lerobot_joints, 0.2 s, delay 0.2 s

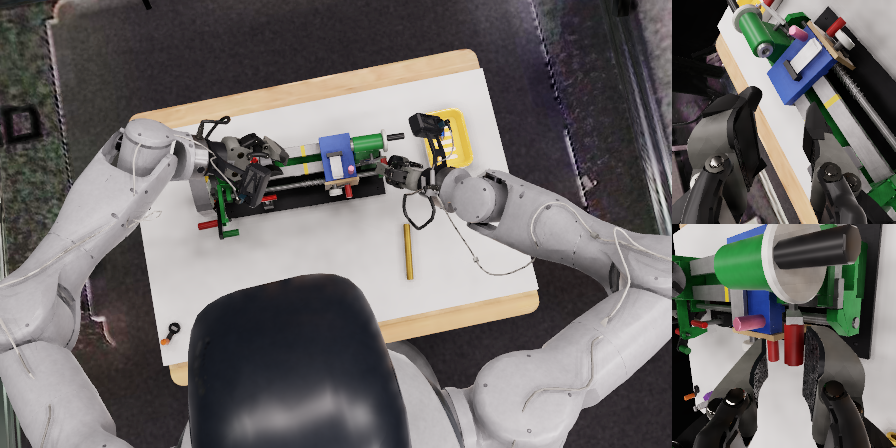R joints -22 -25 -14 -97 35 -1 5, 425 -204 120, 52 57 -64, -3 -73 -68, 23. L joints 18 -63 -3 -63 106 -30 46, 453 -7 213, -9 -84 -53, -63 46 -62, 24. Camera 155 -49 1361, 14 -3 -99, -20 -98 0
{"right_j1.pos": -22.3, "right_j2.pos": -24.6, "right_j3.pos": -13.9, "right_j4.pos": -96.6, "right_j5.pos": 35.0, "right_j6.pos": -1.4, "right_j7.pos": 4.6, "right_grip.pos": 19, "left_j1.pos": 18.1, "left_j2.pos": -62.8, "left_j3.pos": -2.7, "left_j4.pos": -62.8, "left_j5.pos": 105.6, "left_j6.pos": -30.1, "left_j7.pos": 45.7, "left_grip.pos": 20}

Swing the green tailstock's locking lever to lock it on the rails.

{"right_j1.pos": -21.9, "right_j2.pos": -25.4, "right_j3.pos": -13.6, "right_j4.pos": -97.7, "right_j5.pos": 35.1, "right_j6.pos": -0.5, "right_j7.pos": 4.1, "right_grip.pos": 18, "left_j1.pos": 18.1, "left_j2.pos": -62.8, "left_j3.pos": -2.7, "left_j4.pos": -62.8, "left_j5.pos": 105.6, "left_j6.pos": -30.1, "left_j7.pos": 45.7, "left_grip.pos": 20}
